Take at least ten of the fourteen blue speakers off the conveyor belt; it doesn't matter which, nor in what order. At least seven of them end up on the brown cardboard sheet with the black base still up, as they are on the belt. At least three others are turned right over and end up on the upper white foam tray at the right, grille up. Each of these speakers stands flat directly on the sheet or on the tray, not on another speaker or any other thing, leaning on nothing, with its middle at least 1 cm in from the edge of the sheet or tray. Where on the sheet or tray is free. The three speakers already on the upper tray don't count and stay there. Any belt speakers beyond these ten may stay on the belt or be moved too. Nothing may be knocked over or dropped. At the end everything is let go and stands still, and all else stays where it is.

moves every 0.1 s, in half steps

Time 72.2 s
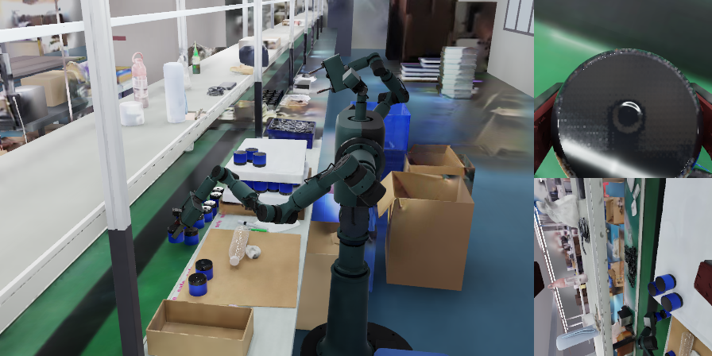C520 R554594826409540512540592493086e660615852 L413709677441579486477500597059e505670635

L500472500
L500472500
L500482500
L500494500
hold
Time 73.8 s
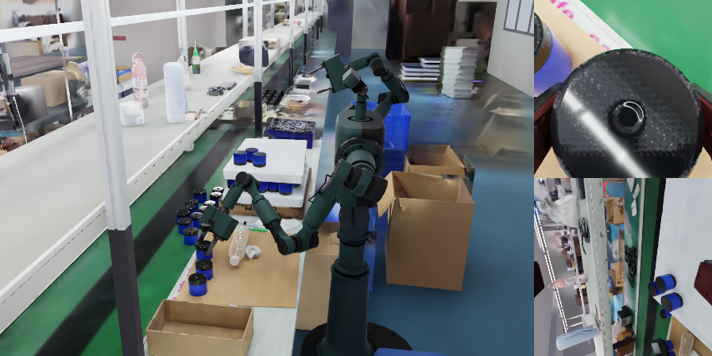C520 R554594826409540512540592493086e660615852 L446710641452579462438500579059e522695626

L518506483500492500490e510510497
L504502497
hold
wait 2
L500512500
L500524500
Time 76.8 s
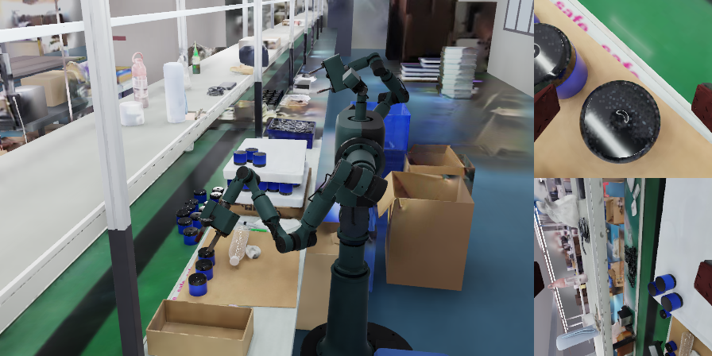C520 R554594826409540512539592493086e660615852 L445704642450579464442500581076e520692627

L441500595500552500500e478480503
L429500631500568500500e470472504
L434498651498576500500e467466507
L447498655500574502500e467464507
L465496638503564504500e470468504
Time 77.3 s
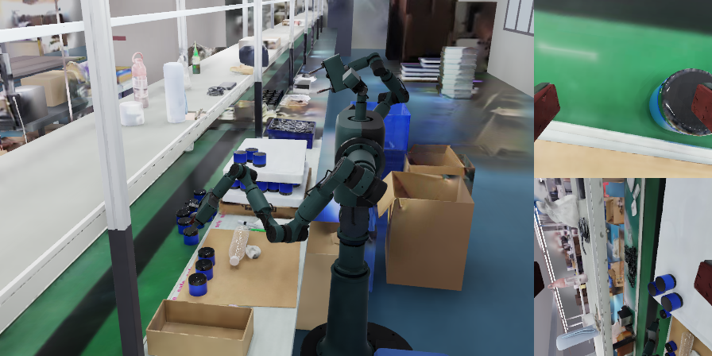C520 R554594826409540512539592493086e660615852 L429704680438579502503500600076e513685629

L479494608503550504500e478474503
L489496566502530502500e486482504
L495496521502510502500e496494501
L500498502
hold
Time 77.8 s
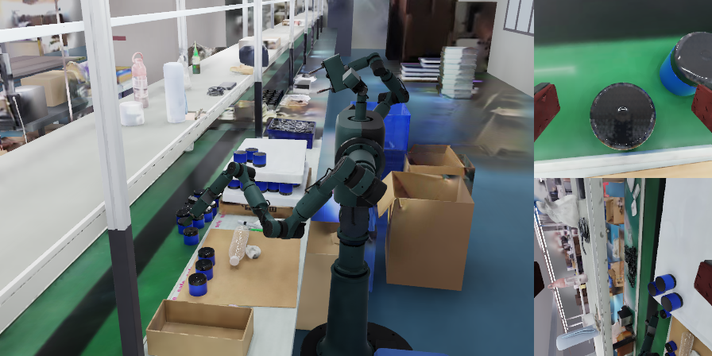C520 R554594827409540512539592493086e660615852 L427703692438577515522499597076e510682629

hold
hold
L500512500
L500526498
L500528498
L500528498
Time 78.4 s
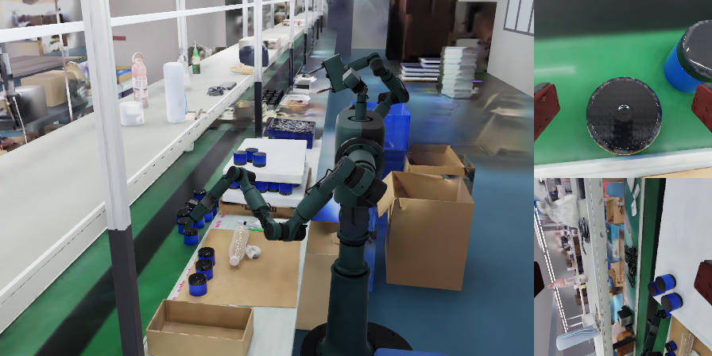C520 R554594827409540512539592493086e660615852 L426707692438577515523499597076e511684628

L500524498
L502526498
L500528500
L500528500
L502528500
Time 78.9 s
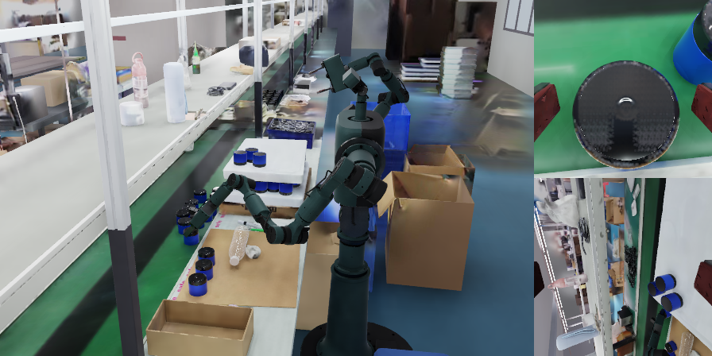C520 R554594827409540512539592493086e660615852 L426715691438577515523499597076e513686627

L500528500
L500520500
L502512500
L500510500
L500506500500500500468
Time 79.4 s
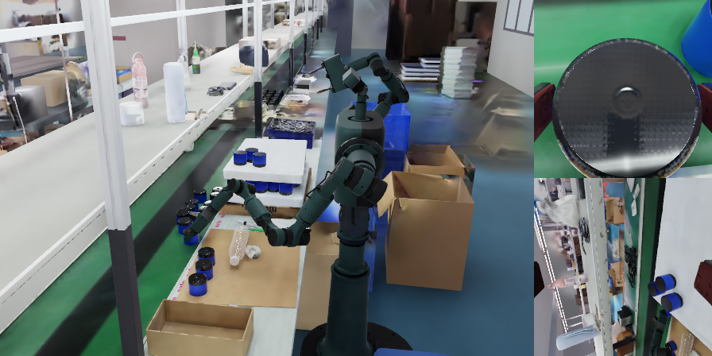C520 R554594827409540512539592493086e660615852 L426719691438577515523499597069e514688626

L500502500500500500468
L500500500500500500483
L500500500500500498485
L500500500500500500485
L500500500500498500485
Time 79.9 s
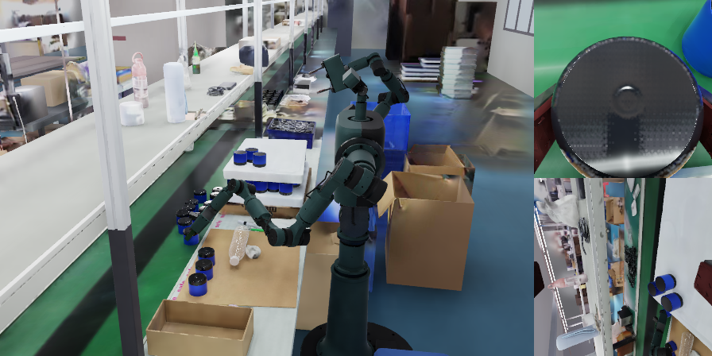C520 R554594827409540512539592493086e660615852 L426719691438577515523499597059e514687626

L500488500
L500476500
L500472500
L500470500
L500472500
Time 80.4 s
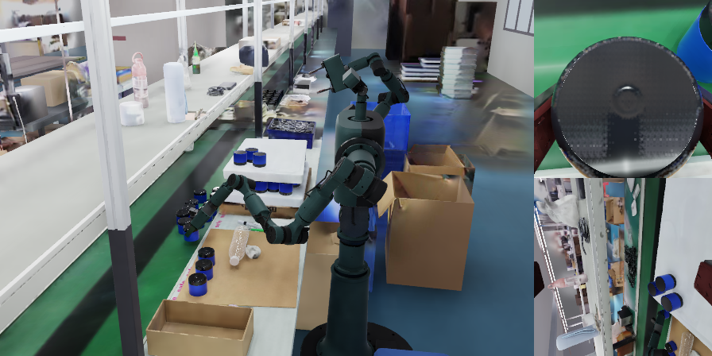C520 R554594827409540512539592493086e660615852 L427714691439578514522500598059e513686627

L498472500
L500472500
L500472502
L498482502
L500494500
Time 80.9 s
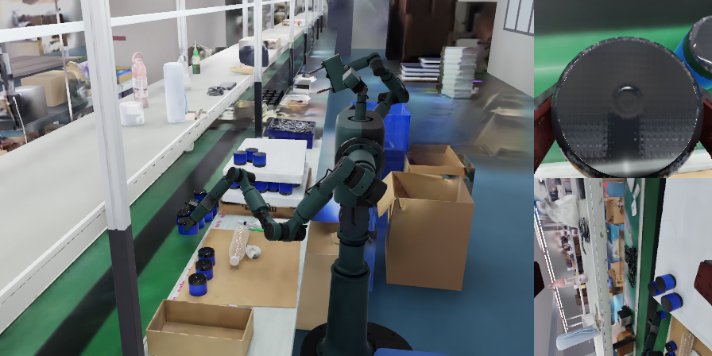C520 R554594827409540512539592493086e660615852 L427708691439578514522500598059e511684628

hold
hold
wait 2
L503500494e503506495
L519504477498496502490e512520486
L536508457498492502490e525538476
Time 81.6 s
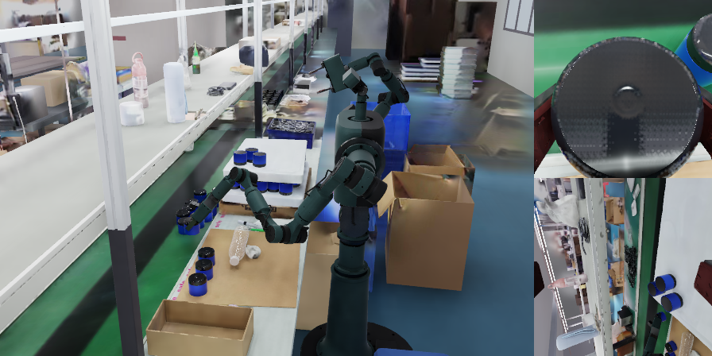C520 R554594827409540512539592493086e660615852 L429707688438577513520500598059e513686626

L552510436500488500490e538550468
L562510425500486500490e545554463
L568512420500484500490e549552463
L566512424502484498490e548546465
L554510438502488498490e538534470
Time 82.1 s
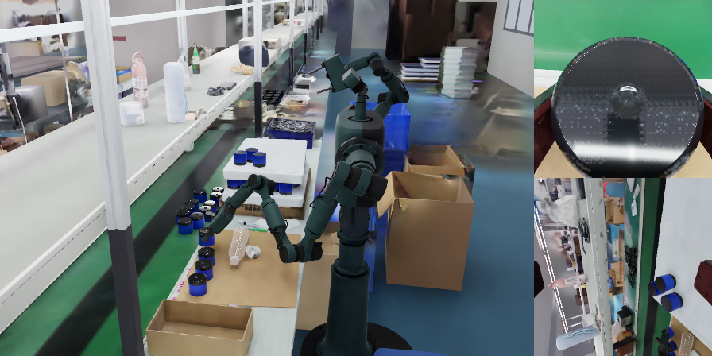C520 R554594827409540512539592493086e660615852 L446709668437577505507500600059e524698618

L533506461502492500490e524520481
L514504486e511508492
L504502497
hold
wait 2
L500512500
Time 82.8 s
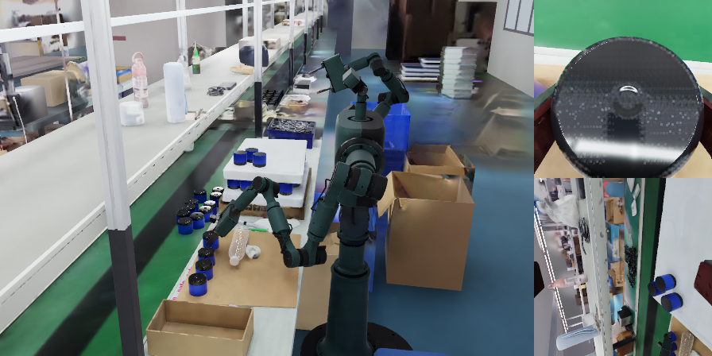C520 R554594827409540512539592493086e660615852 L449710665437577504504499600059e527701615

L500524500
L500520500
L500512500
L500510500
L500506500500500500517
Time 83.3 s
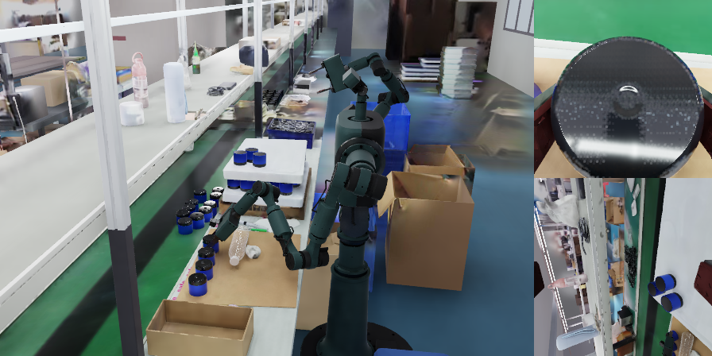C520 R554594827409540512539592493086e660615852 L449714665437577504504499600063e529702614

L500502500500500500517
L500500500500500500508
hold
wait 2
L500488500
L500476500
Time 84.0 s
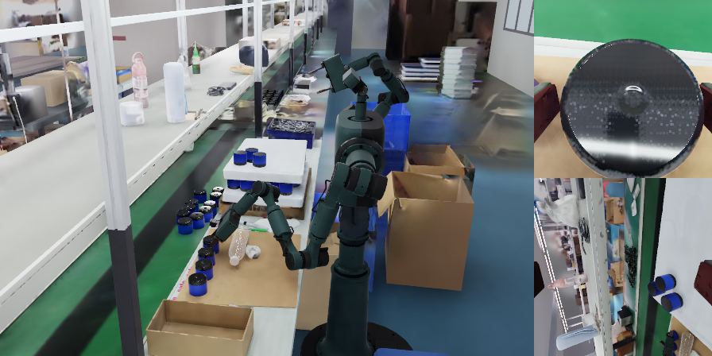C520 R554594827409540512539592493086e660615852 L449713664437577503504499600075e528702614

L500472500
L500472500
L500474500
L500474500
L500472500e493492519
